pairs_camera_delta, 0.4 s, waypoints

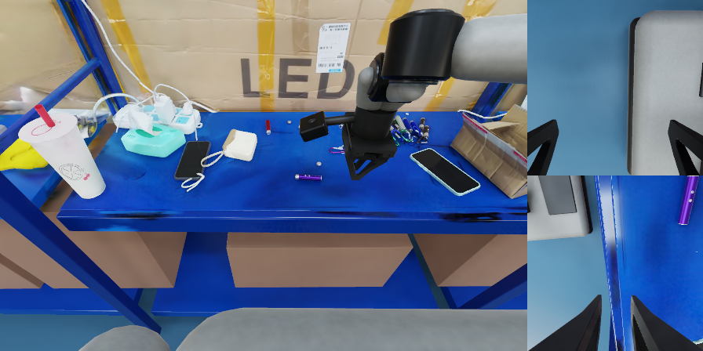R 169 -10 477, 1 71 71, 11 -70 70, 23. L -217 579 604, 2 47 88, 100 0 -2, 89. Base. Camera 459, -1 -70 -71

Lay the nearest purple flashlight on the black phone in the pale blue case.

R: position x=+0 y=+0 z=+0 | L: position x=+0 y=+0 z=+0 rotation rx=-0.1 ry=+0.0 rz=+0.0 grip=-1 | base forward=+19 left=+6 turn_left=+0.1
